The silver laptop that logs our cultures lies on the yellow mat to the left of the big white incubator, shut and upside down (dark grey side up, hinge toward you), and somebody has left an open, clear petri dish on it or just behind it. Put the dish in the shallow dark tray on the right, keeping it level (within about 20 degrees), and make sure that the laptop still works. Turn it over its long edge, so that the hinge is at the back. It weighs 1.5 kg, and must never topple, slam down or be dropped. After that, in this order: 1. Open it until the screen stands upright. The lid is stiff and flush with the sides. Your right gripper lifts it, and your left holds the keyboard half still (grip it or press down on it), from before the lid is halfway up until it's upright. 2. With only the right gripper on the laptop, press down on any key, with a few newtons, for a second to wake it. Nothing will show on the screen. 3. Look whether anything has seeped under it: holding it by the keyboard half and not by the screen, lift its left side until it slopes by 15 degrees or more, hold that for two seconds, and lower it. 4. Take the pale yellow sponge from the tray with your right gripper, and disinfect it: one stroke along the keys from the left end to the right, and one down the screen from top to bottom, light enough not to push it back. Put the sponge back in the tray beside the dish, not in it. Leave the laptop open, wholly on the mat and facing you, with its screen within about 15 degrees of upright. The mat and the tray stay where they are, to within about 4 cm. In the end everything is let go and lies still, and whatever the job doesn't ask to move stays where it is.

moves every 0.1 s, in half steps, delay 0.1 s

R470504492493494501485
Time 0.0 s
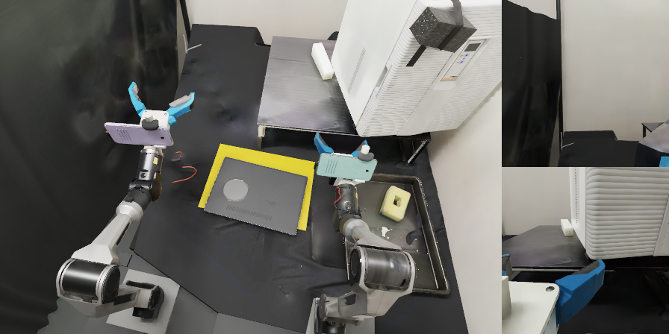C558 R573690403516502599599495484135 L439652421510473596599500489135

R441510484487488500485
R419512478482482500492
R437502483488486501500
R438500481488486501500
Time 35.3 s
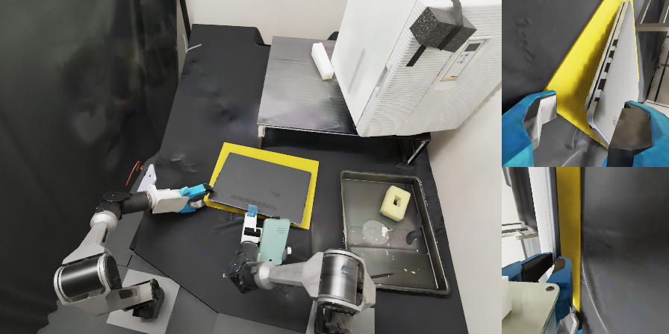C558 R500728353512564576492577436010 L467729366570556544543417536059

L562498519496502480500
L562498519495500482500
L562500519495500482500
L562500519495500482500
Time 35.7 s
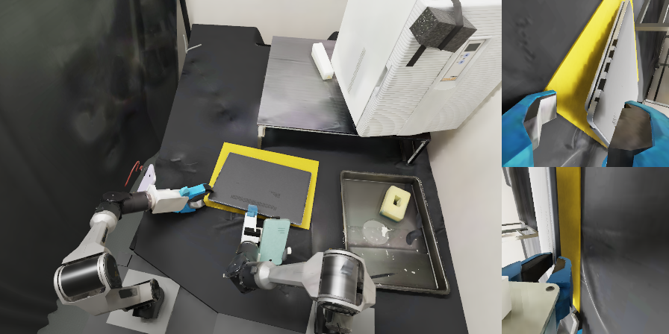C558 R500728353512564576492577436010 L467729366570555544543417536059

L562498519495500482500
L562498519495500482500
L562498519495500482500
L563498517495502482500
L563498517495502482500
L563498517495500482500
L562498519495500482500
L563498517495502482500
L564498516496502480500
L500500500500500500500
L500500500
L498496499
L501496498
L499490497498500495491
L495486497498500495491
L500478496496500489495
L506470496495502482500
L512470495497504483500
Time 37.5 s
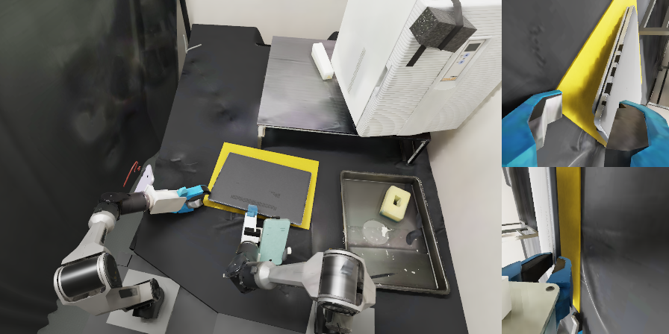C558 R500728353512564576492577436010 L464730366569557545543418537050

L516470495498504486500
L518470495499504488500
L518472495501504489500
L519472494501504489500
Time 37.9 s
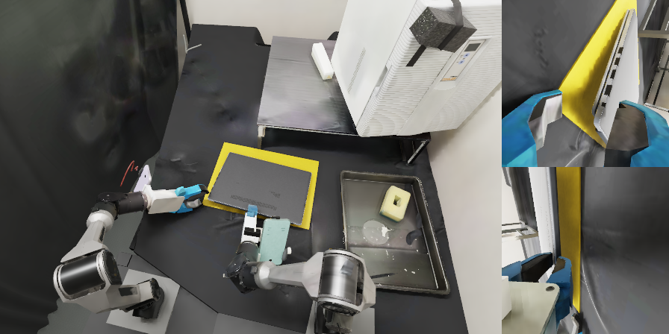C558 R500728353512564576492577436010 L464730366570556545541417538050

L519474494501504489500
L515476496501504489500
L509480500502502492500
L505488503
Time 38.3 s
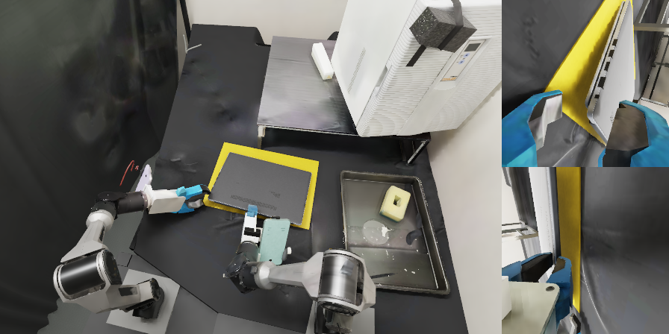C558 R500728353512564576492577436010 L466727365573553543539416537050

L501496503
hold
hold
hold
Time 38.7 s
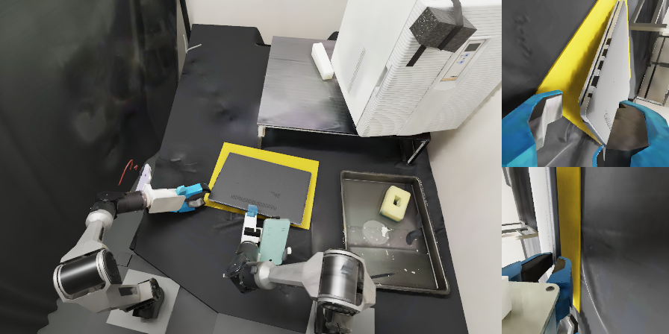C558 R500728353512564576492577436010 L466726365574552543538415537050

L504504502
L510506503
L517508506
L523510507
L527512509497500501500
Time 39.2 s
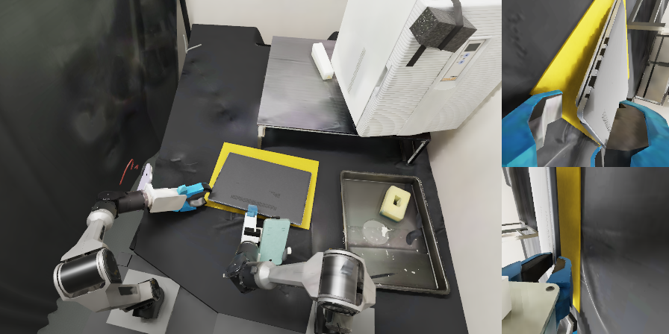C558 R500728353512564576492577436010 L468726366574551543537415537050

L525514508
L519514507
L516510508
L514508507498496499500
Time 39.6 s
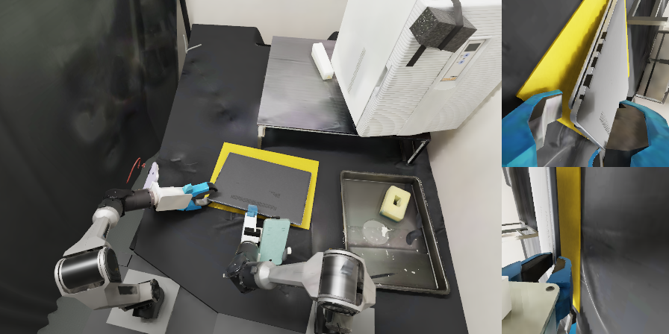C558 R500728353512564576492577436010 L472727367575551542538415536050

L514508507
L513508506
L513512504
L508512502
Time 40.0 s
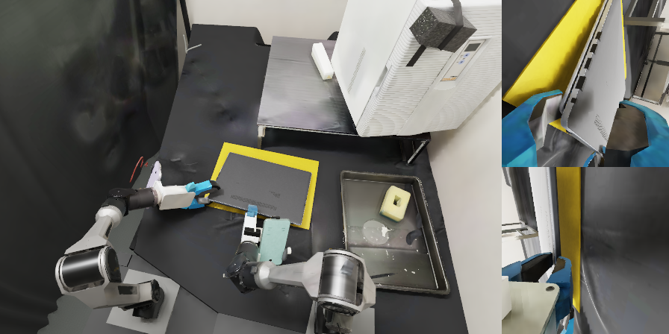C558 R500728353512564576492577436010 L474726368575550543536414536050

L504512500
L501512498
L499512497
L499512497
L499512497
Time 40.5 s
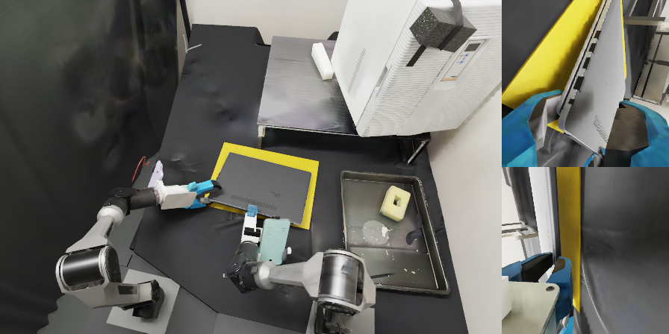C558 R500728353512564576492577436010 L475726369575550543536414536050

L499510497
L501506498
hold
hold
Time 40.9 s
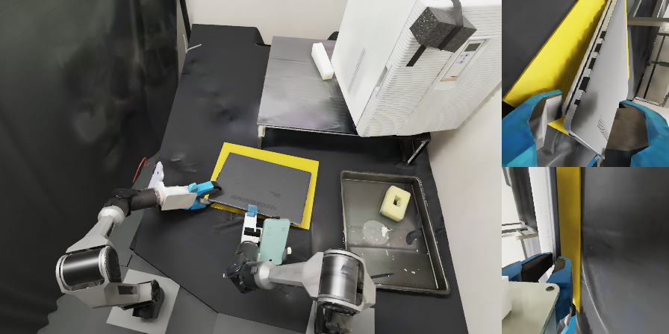C558 R500728353512564576492577436010 L475728368574551543537415537050

hold
hold
L500506500500500500460
L500512500500500500460
L500510500500500500464
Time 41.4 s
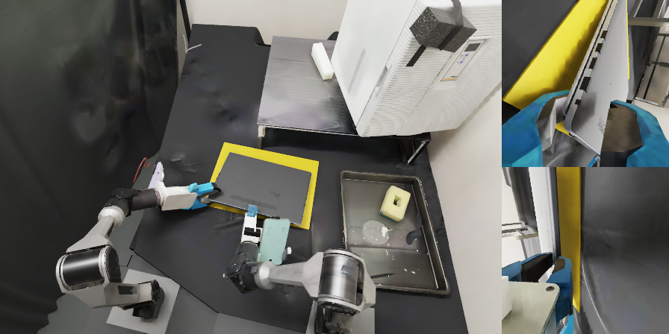C558 R500728353512564576492577436010 L475729368574552543537415538028

L502500501503502499481
L502500501501502498481
L502500501501502498481
hold
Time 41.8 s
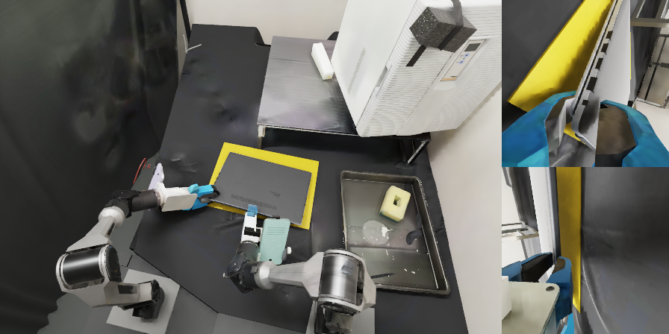C558 R500727353512564576492577437010 L475729368574551543537415538020

hold
hold
hold
hold
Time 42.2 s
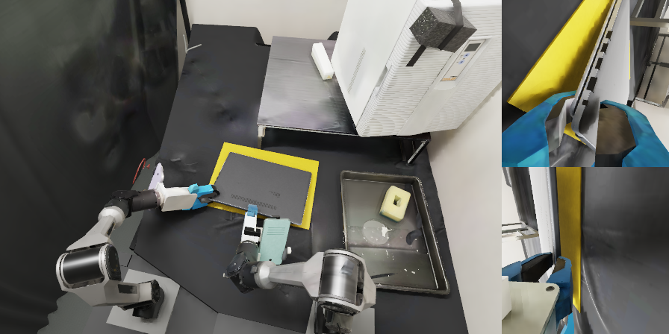C558 R500727353512564576492577437010 L475729368575551543536415538019

hold
R501502498500500500540
R501502498500500500540
R501504498500500500540
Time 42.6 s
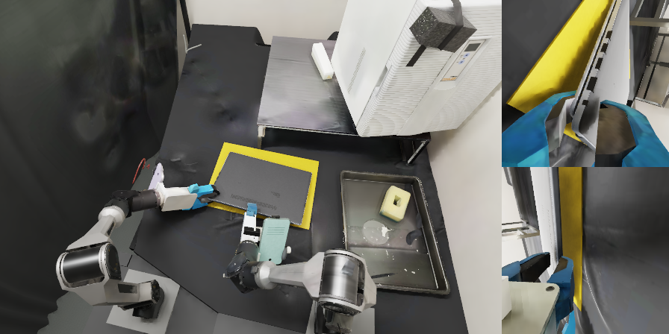C558 R499726354511563577492578438028 L475729369575550543536415537019

R513518495496504498540
R517522493495506497532
R514520494495504497517
R514518494496504498505
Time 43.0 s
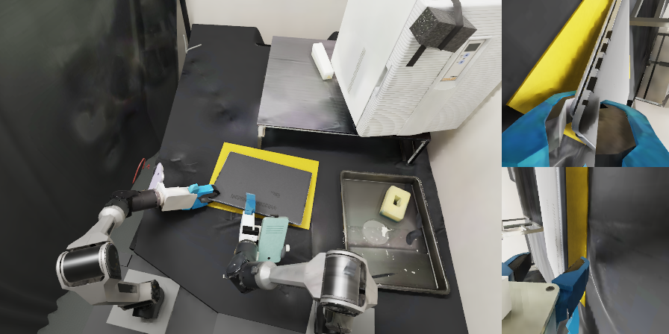C558 R498725354510562578492578438082 L475729369575550543536414537019

R512516495
R506512496
R503508499
R498500486
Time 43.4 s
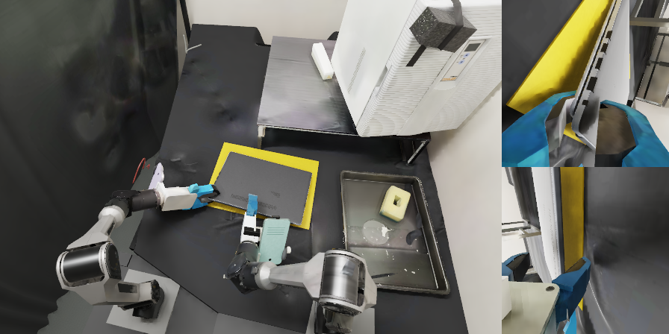C558 R500726353511563577492578438085 L475729369575550543536414537019

R496492471
R499476457 L501494498498498499490
R503458453497500501500 L500488500496498498490
R528446469493498505500 L502480501494496495490
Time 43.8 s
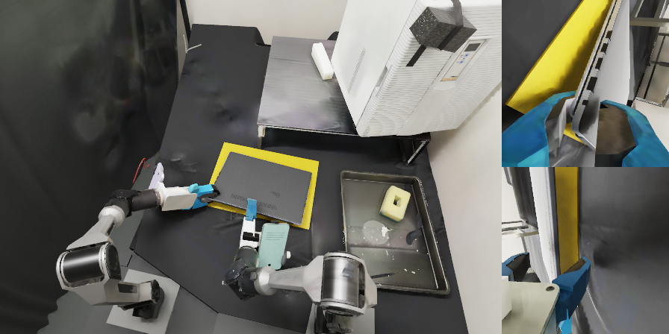C558 R499726349511564576492577437085 L475729369575551543536415537019

R551440487488494507500 L501474503490494493490
R549452500490494506500 L502476501491494491490
R559460507492492507500 L503468504487492489490
R560462509493490510500 L501460507484490488490
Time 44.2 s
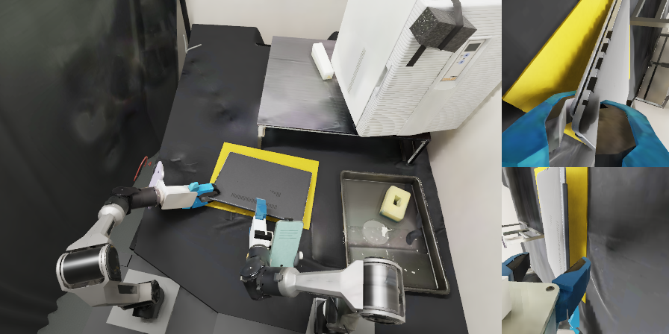C558 R506718346508568573490573433085 L475728369575552541536416541019

R559462511492490512500 L502456510482488487490
R561460512496490512500 L503450513482486487490
R561458512501490512500 L503446517482484487490
R557458510503490513500 L501444521483482485490
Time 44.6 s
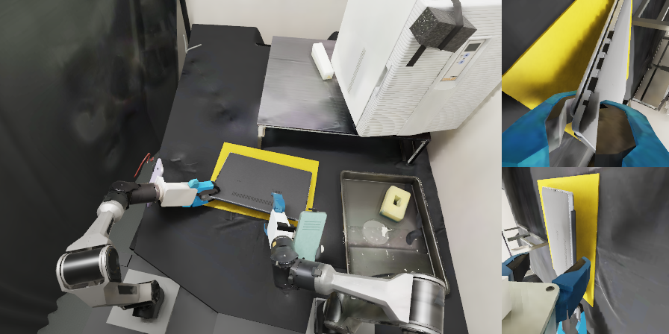C558 R518712348503571570488570430085 L476724368575554539533419549019

R558454513508490511500 L502442523486482487490
R558452513512492508500 L502440528488480488490
R554454513515492505500 L501440530490482488490
R556452514517494502500 L501434534491480487490
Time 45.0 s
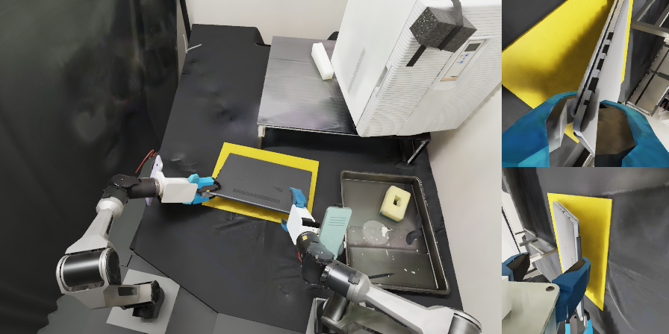C558 R531706349499569572485571431085 L476720369574556538529423557018

R557448515518496500500 L501428538491478487490
R539456512516496499500 L500436536495482488490
R513468509511494501500 L500434540496480489490
R495480506508494502500 L501432543495480491490
